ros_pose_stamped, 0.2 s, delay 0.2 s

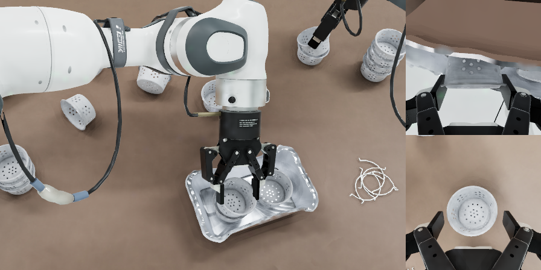R 714 -288 64, -9 24 -97, 86 -47 -20, 88. L 316 -108 65, -78 -6 -62, 26 -94 -24, 68. Camera 2 -2 867, 48 -4 -88, 4 -100 7
right_pose: {position: {x: 0.7143, y: -0.2877, z: 0.0642}, orientation: {x: -0.858, y: -0.496, z: -0.022, w: 0.129}}
right_gripper: {position: 0.0876}
left_pose: {position: {x: 0.3163, y: -0.1075, z: 0.0647}, orientation: {x: -0.884, y: -0.171, z: 0.433, w: 0.049}}
left_gripper: {position: 0.0682}

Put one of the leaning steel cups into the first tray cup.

right_pose: {position: {x: 0.7208, y: -0.2768, z: 0.0598}, orientation: {x: -0.855, y: -0.496, z: -0.039, w: 0.150}}
left_pose: {position: {x: 0.3167, y: -0.0999, z: 0.0542}, orientation: {x: -0.900, y: -0.038, z: 0.433, w: -0.017}}
left_gripper: {position: 0.0275}
